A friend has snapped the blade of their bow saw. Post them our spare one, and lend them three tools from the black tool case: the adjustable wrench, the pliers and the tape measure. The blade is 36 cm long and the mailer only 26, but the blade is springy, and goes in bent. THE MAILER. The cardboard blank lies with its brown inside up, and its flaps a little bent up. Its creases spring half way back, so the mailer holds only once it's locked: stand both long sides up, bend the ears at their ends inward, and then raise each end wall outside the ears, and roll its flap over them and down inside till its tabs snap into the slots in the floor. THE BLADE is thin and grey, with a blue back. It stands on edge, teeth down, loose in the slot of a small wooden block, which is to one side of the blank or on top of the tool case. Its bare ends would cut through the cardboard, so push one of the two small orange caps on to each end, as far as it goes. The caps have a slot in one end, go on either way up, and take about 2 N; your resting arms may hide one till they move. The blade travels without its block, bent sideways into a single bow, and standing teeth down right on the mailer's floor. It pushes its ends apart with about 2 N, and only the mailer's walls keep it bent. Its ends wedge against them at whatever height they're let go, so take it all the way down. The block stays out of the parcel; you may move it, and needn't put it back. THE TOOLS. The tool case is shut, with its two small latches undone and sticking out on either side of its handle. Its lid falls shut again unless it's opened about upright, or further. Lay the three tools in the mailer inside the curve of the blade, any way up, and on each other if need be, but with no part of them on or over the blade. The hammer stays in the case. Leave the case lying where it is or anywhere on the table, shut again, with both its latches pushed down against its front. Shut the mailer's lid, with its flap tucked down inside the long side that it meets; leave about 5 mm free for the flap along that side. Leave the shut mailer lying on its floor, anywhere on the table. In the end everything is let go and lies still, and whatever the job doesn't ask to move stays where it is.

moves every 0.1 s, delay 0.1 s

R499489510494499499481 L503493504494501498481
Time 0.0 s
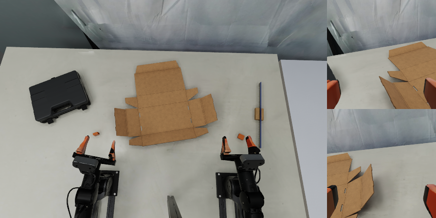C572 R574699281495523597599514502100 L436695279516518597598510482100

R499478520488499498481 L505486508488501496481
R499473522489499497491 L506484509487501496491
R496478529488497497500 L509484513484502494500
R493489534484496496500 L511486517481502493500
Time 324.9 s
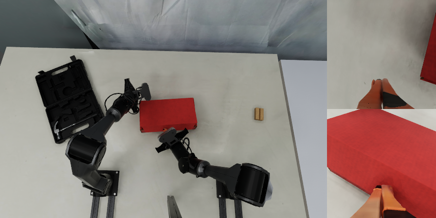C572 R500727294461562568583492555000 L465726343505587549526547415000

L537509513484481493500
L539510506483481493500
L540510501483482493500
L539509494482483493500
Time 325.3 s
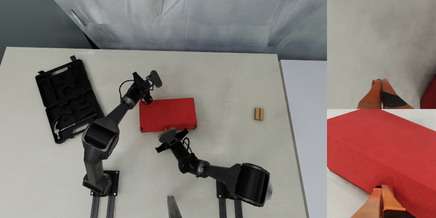C572 R500727294461562568583492555000 L478728349502594534550528418000

L539508490482483493500
L537506483481484493500
L535505479480484494500
L524504482485490496500
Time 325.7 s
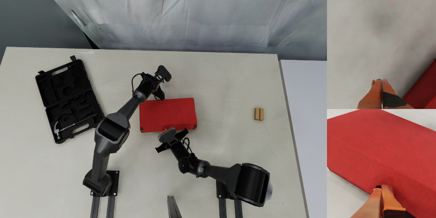C572 R500727294461562568583492555000 L488728347504598519565512425000

L516511486491495498500
L511519491496499499500
L508517494
L508518494
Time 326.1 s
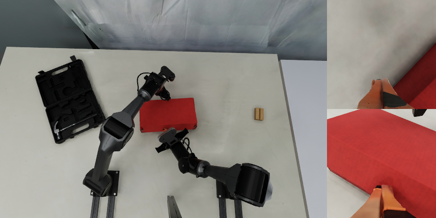C572 R500727294461562568583492555000 L493730344505599510570504429000

L508519495
L508519495
L507516495
L506513494
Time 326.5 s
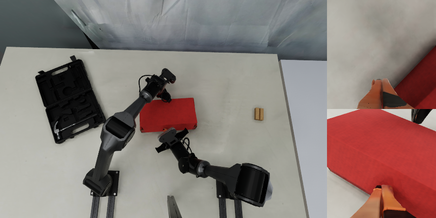C572 R500727294461562568583492555000 L494735343505599510571504429000

L506512493
L506513492
L506513492
L506512492
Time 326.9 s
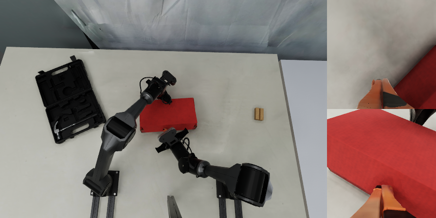C572 R500727294461562568583492555000 L495737341505599510571503429000

L505508494
L504506495
L503506494
L503505494
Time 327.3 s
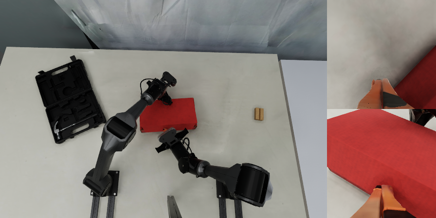C572 R500727294461562568583492555000 L496738341506599510571503430000

L503505494
L503506494
L503505494
L503505494
L503505494
L503505494
L503506494
L503505494
L503505495
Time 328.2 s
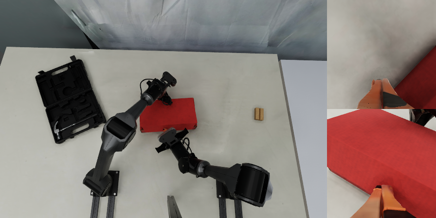C572 R500727294461562568583492555000 L496738341506599511571503430000

L503505495
R500497501 L503505492
R500495501 L503505488
R500493504 L503505487
R501492508 L503505485
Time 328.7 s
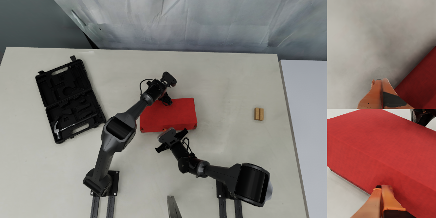C572 R500727294461562568583491556000 L496738341507599513571504429000

R501492510 L504505486497501501500
R502492513 L504506485496501502500
R503491515501502502500 L504506485496501502500
R503491517502503502500 L504506485496501502500
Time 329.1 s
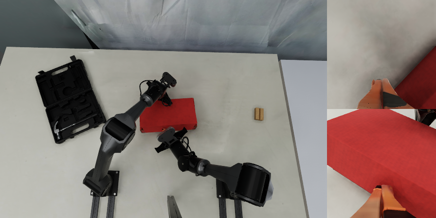C572 R499727294460565565581493558000 L496737341507599514571505430000

R503490520504503502500 L504506485495501501500
R503489520504504502500 L504507485495501501500
R503489519505504502500 L504507485495501502500
R503489518505505502500 L504507485495501502500
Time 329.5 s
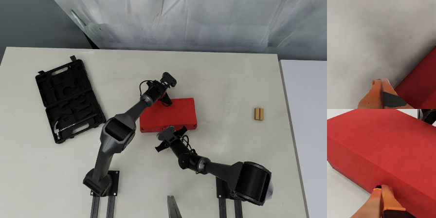C572 R499728295459566563580493559000 L496737341507599515571506430000

R503489517505505502500 L504507485495501501500
R504489517505505502500 L504507485495501501500
R504489517505505502500 L504508484495501502500
R504489516505505502500 L504508484494501502500
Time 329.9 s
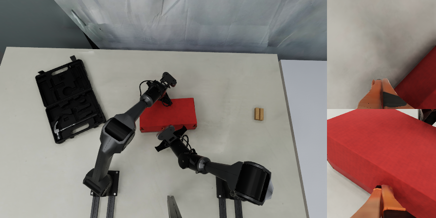C572 R499728295459566563580493559000 L496737341507599515571506430000

R504489516505505502500 L504508485494501502500
R504489517505505502500 L504508484494501502500
R504489517505505502500 L504508484494501502500
R504489517505505502500 L504508484494501502500
R504489516505505502500 L504508485495501502500
R504489516505505502500 L504508484495501502500
R504489517505505502500 L504507485495501501500
R504489510505505502500 L503507488495501501500
R505490502505505502500 L503508490495502502500
R505488499505505502500 L503508492495502502500
R506488495503504502500 L503507494495501501500
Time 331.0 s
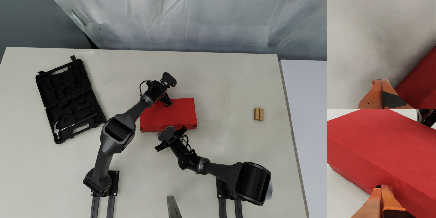C572 R499727295459564565581493558000 L496737341507599515571506430000

R507486497502503501500 L503507495495501501500
R506485500 L503507495496501501500
R506485504 L502507496497501500500
R504484506 L502507496
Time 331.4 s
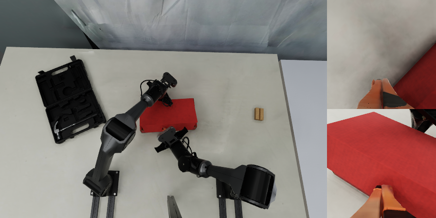C572 R499723294460562567582492556000 L496737340506599513571505429000

R502486510 L502507495
R501490512 L502507494
R501493511 L502507494
R503494512 L502507493
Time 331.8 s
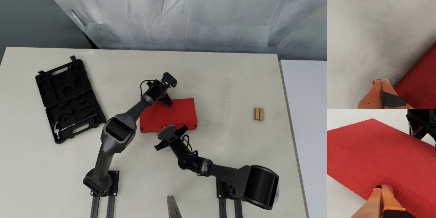C572 R499720296460563566582492557000 L496737340506599513571505429000

R504495514 L502507492
R504494516501503501500 L503507491
R504494519502503501500 L502507490
R504494521503504501500 L502507489497501501500
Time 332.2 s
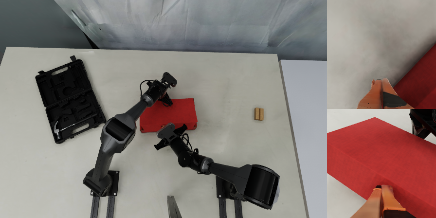C572 R498720296458564564581495558000 L496737341507599514571505429000

R506495520504504500500 L502508488496501501500
R507495519504505500500 L502508487496501501500
R508495518503506500500 L502509487495501502500
R509495517503506500500 L502509486495501502500
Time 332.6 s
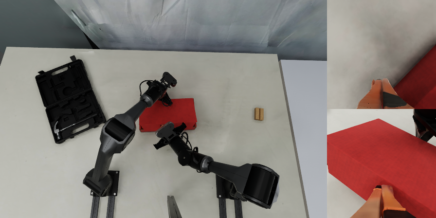C572 R497720297457564564580494560000 L496736341507599515571506429000

R509495517503506500500 L502509486495501502500
R509496517503506500500 L502509486495501502500
R509496517503506500500 L502509486495501502500
R510495517503506500500 L502509486495501502500
R510495517503506500500 L502509486495501502500
R509496517503506500500 L502509486495501502500
R510496517503506500500 L503509486495501502500
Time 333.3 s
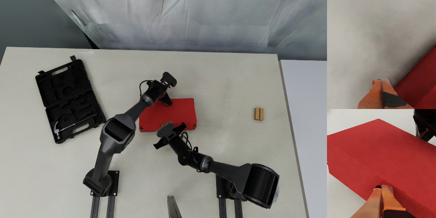C572 R497720297457564563580495560000 L496736341507599515571506429000

R510495517503506500500 L502509486495500502500
R509495517503506500500 L502509486495500502500
R509495517504506500500 L503509486495501502500
R510494509504506500500 L502509488495501502500
R511494500504507500500 L502509490495501502500
R512494494504506500500 L502509492495501502500
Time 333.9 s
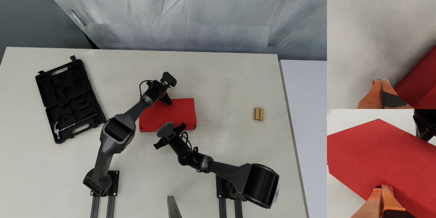C572 R497719297457563565581494559000 L496736341507599515571506430000

R512496487502505500500 L502509494495501502500
R509500484 L502509496495501501500
R507503484 L502509497496501501500
R506506491 L501508497497501500500
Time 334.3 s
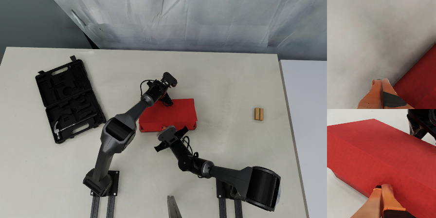C572 R499720293460562567582492556000 L496737340506599513571505430000

R506506497 L500508497
R504505504 L500508497
R504505508 L500508497
R504505511 L500508496
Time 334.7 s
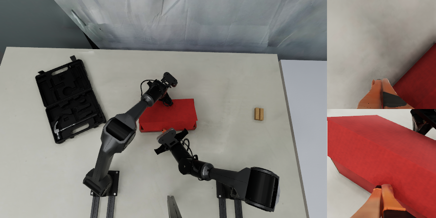C572 R499721292459562567582493556000 L496737340506599513571505429000

R504504512 L500508495
R504503516 L500507494
R503501518 L500507493
R503499516 L500507492
